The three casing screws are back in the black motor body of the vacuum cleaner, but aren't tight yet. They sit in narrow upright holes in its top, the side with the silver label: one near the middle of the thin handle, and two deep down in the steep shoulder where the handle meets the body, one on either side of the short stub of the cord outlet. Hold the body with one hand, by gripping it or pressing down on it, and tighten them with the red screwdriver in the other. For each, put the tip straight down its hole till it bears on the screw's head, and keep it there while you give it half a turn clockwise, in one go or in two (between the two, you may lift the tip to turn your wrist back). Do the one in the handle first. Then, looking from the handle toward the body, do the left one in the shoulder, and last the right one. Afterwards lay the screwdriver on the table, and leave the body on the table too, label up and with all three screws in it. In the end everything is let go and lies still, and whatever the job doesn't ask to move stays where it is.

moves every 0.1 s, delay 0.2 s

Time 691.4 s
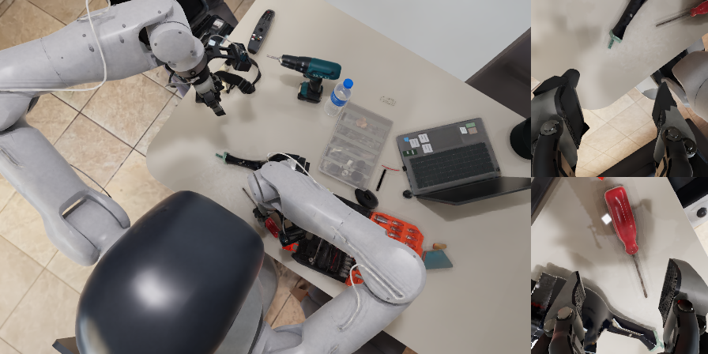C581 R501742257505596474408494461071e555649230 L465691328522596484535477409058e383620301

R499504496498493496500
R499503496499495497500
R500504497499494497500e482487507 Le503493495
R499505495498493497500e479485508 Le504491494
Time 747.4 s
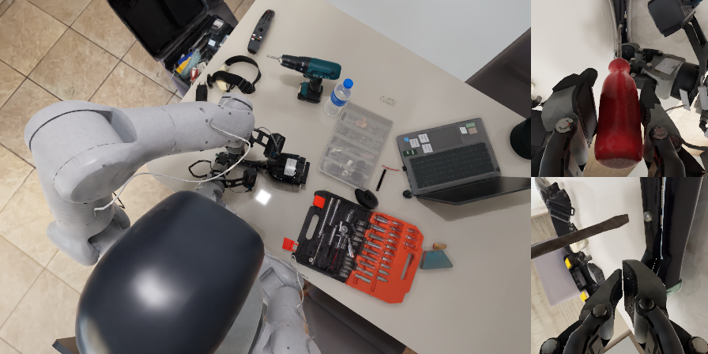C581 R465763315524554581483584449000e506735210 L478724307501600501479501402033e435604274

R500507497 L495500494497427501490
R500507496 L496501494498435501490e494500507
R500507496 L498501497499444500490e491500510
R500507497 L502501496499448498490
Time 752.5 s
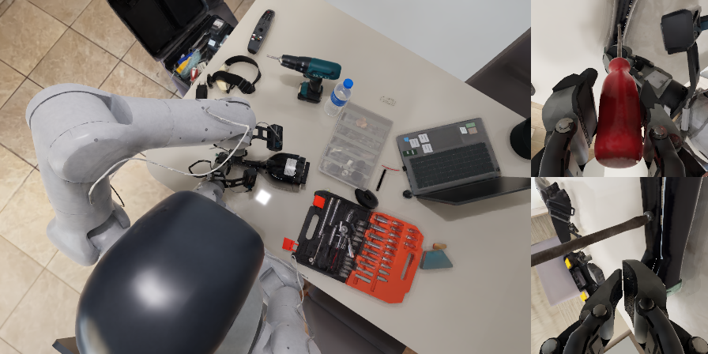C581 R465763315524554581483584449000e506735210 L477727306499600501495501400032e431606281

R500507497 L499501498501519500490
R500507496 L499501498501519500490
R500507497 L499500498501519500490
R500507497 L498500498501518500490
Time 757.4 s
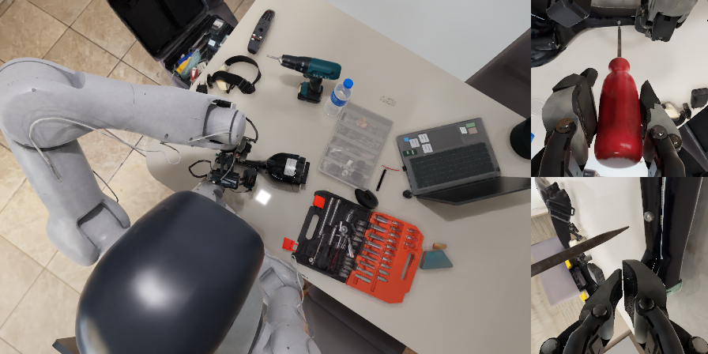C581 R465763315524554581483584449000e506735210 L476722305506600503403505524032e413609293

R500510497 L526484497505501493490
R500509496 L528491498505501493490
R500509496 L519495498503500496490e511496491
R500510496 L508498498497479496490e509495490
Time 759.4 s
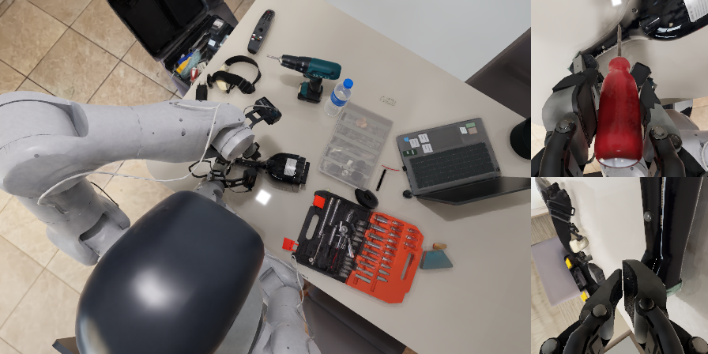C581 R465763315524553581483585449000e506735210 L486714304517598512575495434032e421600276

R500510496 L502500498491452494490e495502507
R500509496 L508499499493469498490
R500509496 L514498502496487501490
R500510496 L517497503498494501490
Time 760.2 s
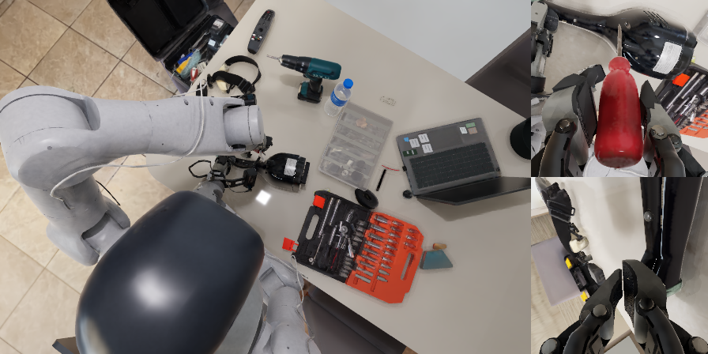C581 R465763315524553581483585449000e506735210 L491713305514599510599485508032e425602278

R500510496 L509499500498497501490e514501491
R500509496 L508499500499497501490e514500489
R500509496 L507498503500497501490
R500510496 L507497502499497500490
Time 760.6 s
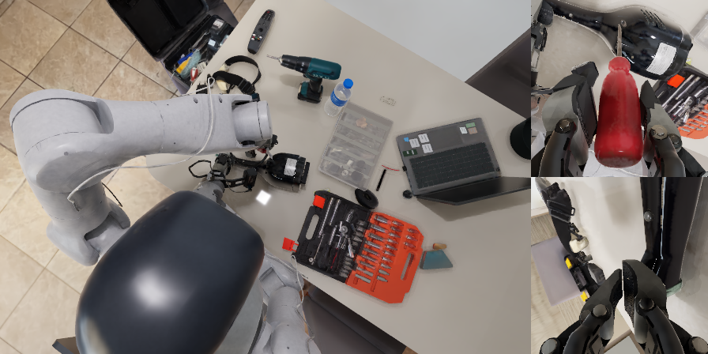C581 R465763315524553581483585449000e506735210 L494713305512599508598487513032e429603277

R500510496 L504499500
R500509496 Le504499495
R500509496 Le503499495
R500510496
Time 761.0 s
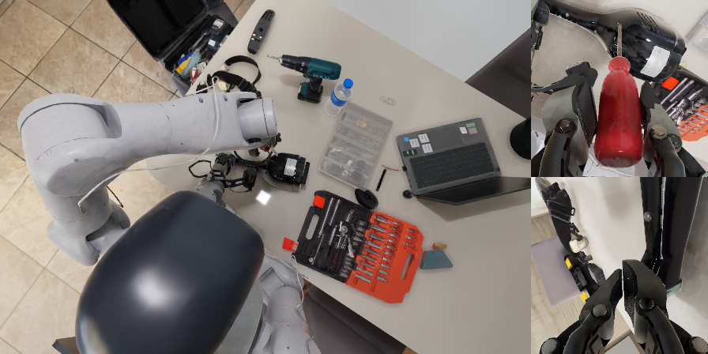C581 R465763315524553581483585449000e506735210 L496713306511599507598488516032e431603276

R500510496 L501499500
R500509496 L501499499
R500509496
R500510496
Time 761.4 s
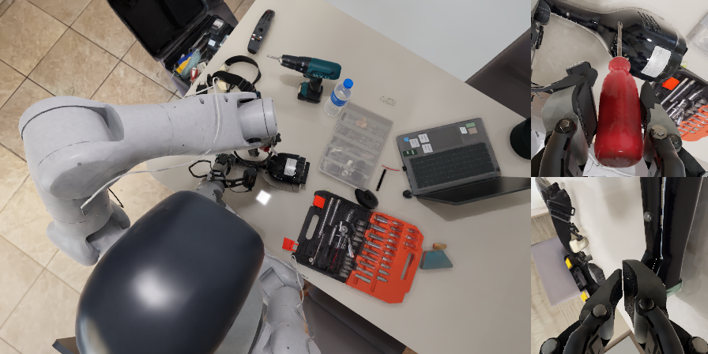C581 R465763315524553581483585449000e506735210 L496713306511599507598488516032e432603275

R500510496
R500509496
R500509496 L501502499
R500510496 L502505498
R500510496 L502506498
R500509496 L501507498
R500509496 L500507499e508502495
R500510496 L499507499e508501495
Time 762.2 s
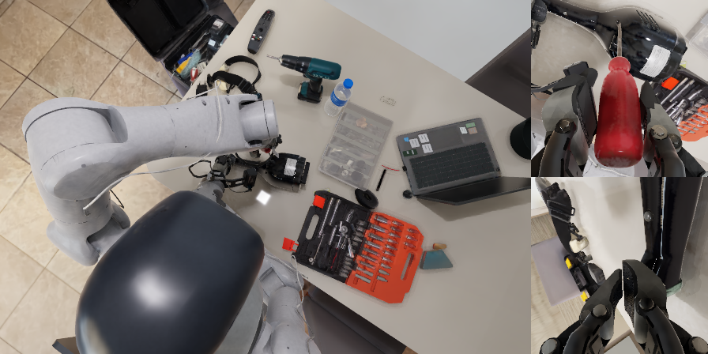C581 R465763315524553581483585449000e506735210 L496714305511599507598488516032e433603274

R500510496 L498507499
R500509496 L499507500
R500509496 L499507500
R500510496 L499506500
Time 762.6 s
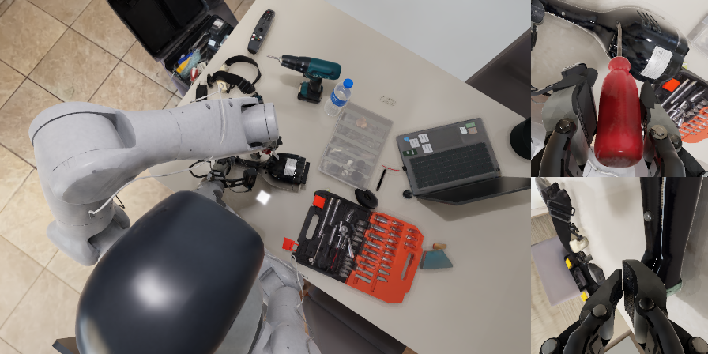C581 R465763315524553581483585449000e506735210 L497717305511599507598488516032e435604273

R500510496 L500506500
R500509496 L500504500
R500509496 L499502500
R500510496
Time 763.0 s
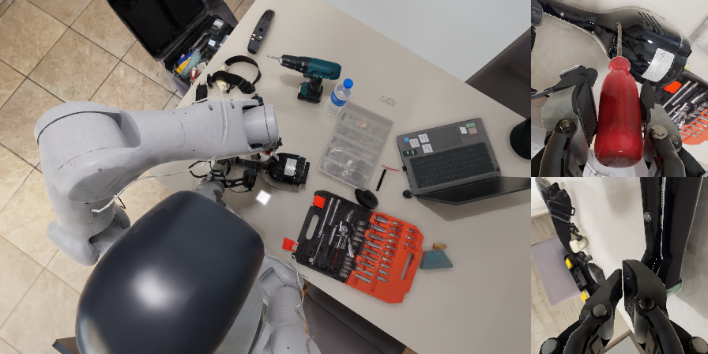C581 R465763315524553581483585449000e506735210 L497718304511599507598488516032e436604274

R500510496
R500509496
R500509496
R500510496
R500510496
R500509496 L499501500
R500509496 L499502500
R500510496 L499502500
R500510496 L499502500
R500509496 L499503500
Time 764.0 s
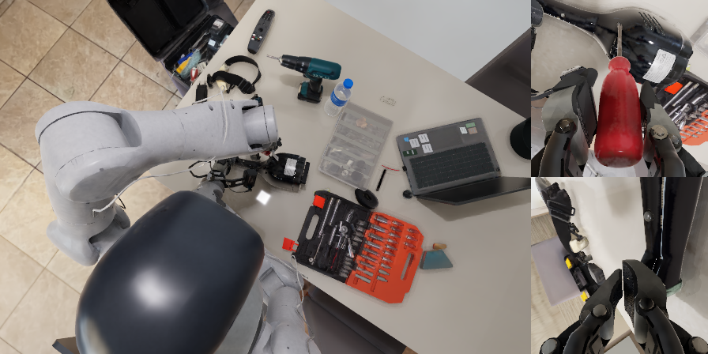C581 R465763315524553581483585449000e506735210 L496719305511599507598488516032e436605274

R500509496 L499503500
R500510496
R500510496
R500509496
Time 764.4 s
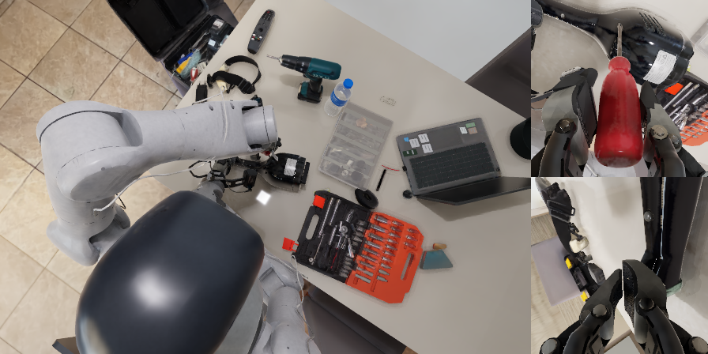C581 R465763315524553581483585449000e506735210 L496720305511599507598488516032e436605274

R500509496
R500510496
R500510496
R500509496
R500509496
R500510496 L499500500500504500490
R500510496 L499500500500508500490
R500509496 L499500500499514500490
R500509496 L499500501499518501490
R500510496 L500500501499519501490
R500510496 L501501501499519500490
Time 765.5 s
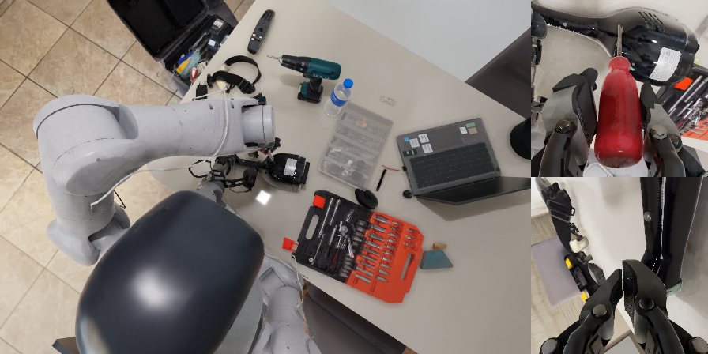C581 R465763315524553581483585449000e506735210 L496720306512599506599488501032e435605277

R500509496 L501501501499519500490
R500509496 L501500501499519501490
R500510496 L501500501499518501490
R500510496 L501500501499518501490
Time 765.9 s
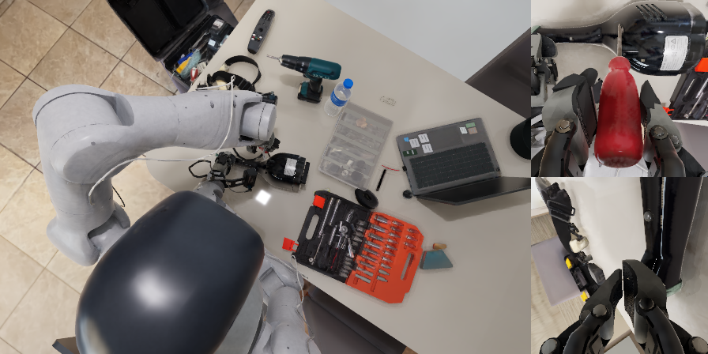C581 R465763315524553581483585449000e506735210 L496720307512599502596489473032e433606281

R500509496 L501500502499519502490
R500509496 L502500502500519502490e501506509
R500510496 L502500502500518502490e501506508
R500510496 L503500501500518502490
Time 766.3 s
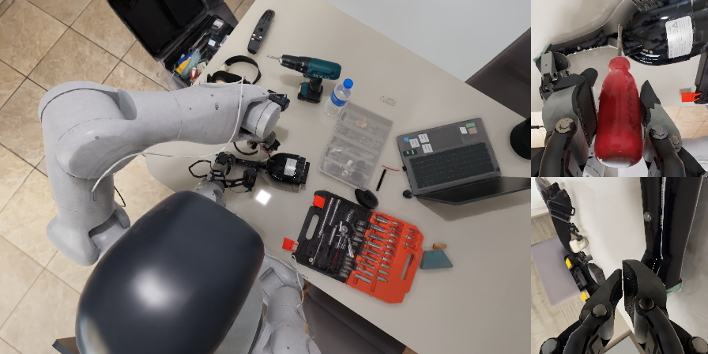C581 R465763315524553581483585449000e506735210 L496720308511599499585490447032e434608283

R500509496 L503500500500519502490
R500509496 L503500500501519502490
R500510496 L503500500501519502490
R500510496 L503500499501519502490
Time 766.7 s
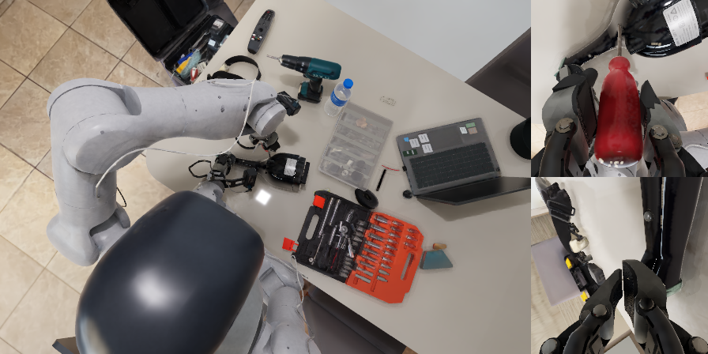C581 R465763315524553581483585449000e506735210 L497720309508600497567492427032e435610285

R500509496 L503500499501519502490
R500509496 L503500499501519502490
R500510496 L503500498502519503490e503505504
R500510496 L503500497502519502490e503504504
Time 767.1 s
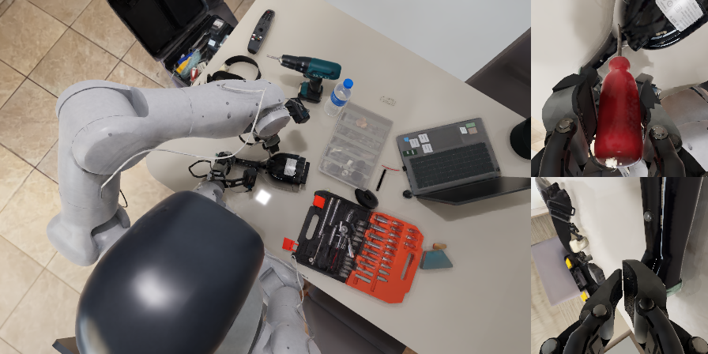C581 R465763315524553581483585449000e506735210 L498719309504600496545495411032e437611285

R500509496 L503500496501519502490
R500509496 L502500497501519502490
R500510496 L502501496502520502490
R500510496 L502501496502519501490
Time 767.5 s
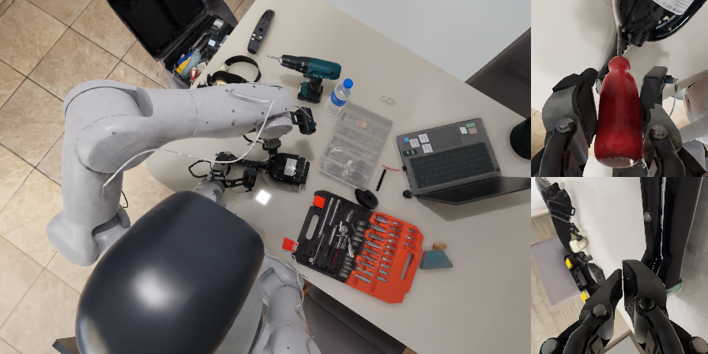C581 R465763315524553581483585449000e506735210 L499719308501600498518498402032e438612285

R500509496 L501501496502519501490
R500509496 L501500495502519501490
R500510496 L500500495503519501490
R500510496 L500500495503519501490
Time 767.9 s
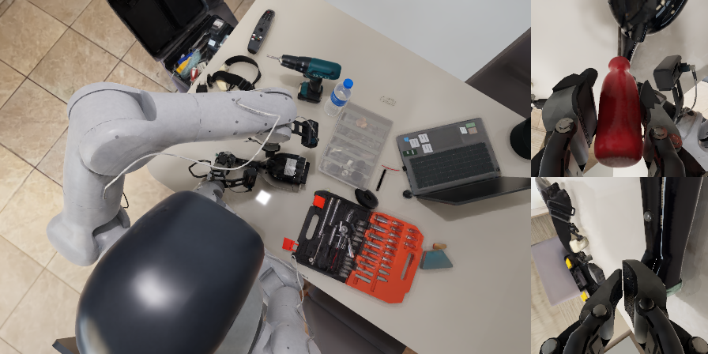C581 R465763315524553581483585449000e506735210 L500719307499600501491501400032e439612285

R500509496 L499500496502518501490e496500504
R500509496 L499500496502517501490e495500505
R500510496 L499501496501515500490
R500510496 L499501496501514500490
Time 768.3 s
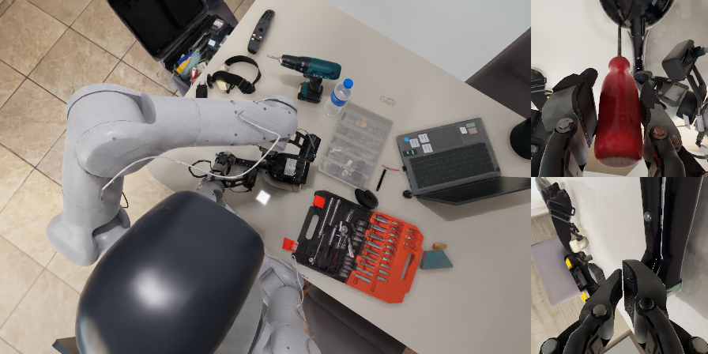C581 R465763315524553581483585449000e506735210 L500719306499600506464505407032e439611284

R500509496 L499500496501514500490
R500509496 L499500496501514500490
R500510496 L498500496500513500490
R500510496 L498500496500512500490
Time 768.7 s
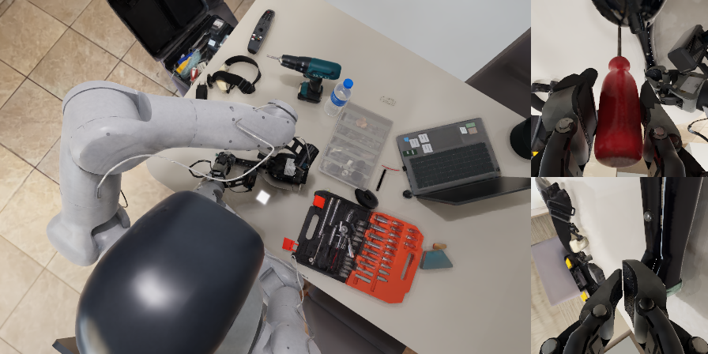C581 R465763315524553581483585449000e506735210 L499720306500600508446507416032e437611285

R500509496 L498500496500512500490
R500509496 L498500496501513500490
R500510496 L498500496501513500490
R500510496 L498500497500512500490
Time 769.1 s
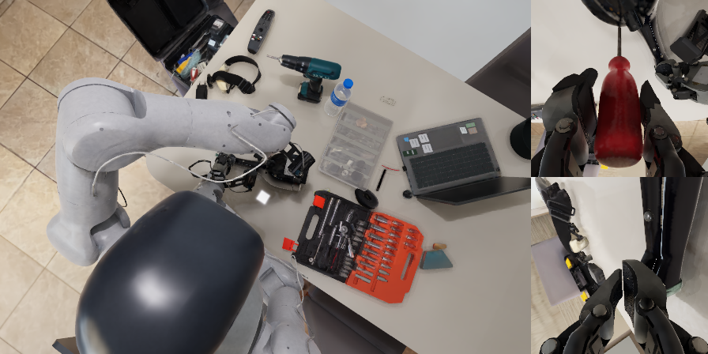C581 R465763315524553581483585449000e506735210 L499720305502600510432508427032e435611286

R500509496 L500499498500512499490e490503512
R500509496 L500499498500512499490e489504513
R500510496 L500498498500513499490
R500510496 L500498498500513499490
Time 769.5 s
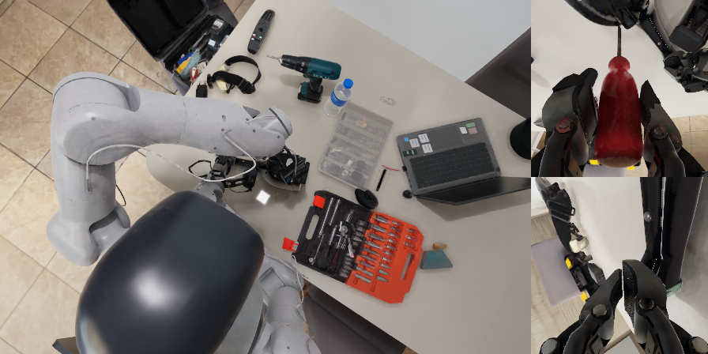C581 R465763315524553581483585449000e506735210 L498720305503599510420508441032e432611289

R500509496 L500498499500513499490
R500509496 L500499499500513499490
R500510496 L500499499500513499490
R500510496 L500498500500513499490
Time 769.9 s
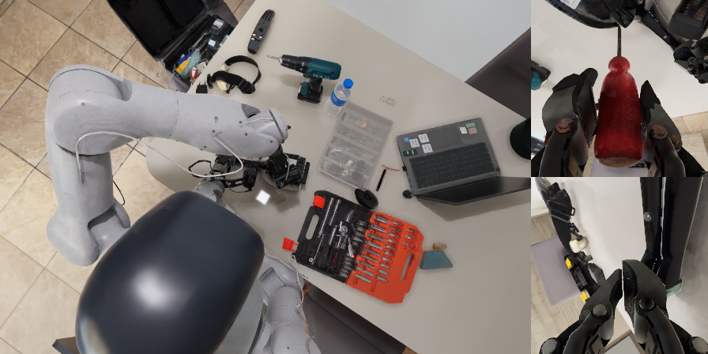C581 R465763315524553581483585449000e506735210 L497720305505599510410509457032e429613293

R500509496 L500498500500515499490
R500509496 L500498501500517499490
R500510496 L500498502499518499490
R500510496 L500498502499518499490e492504506
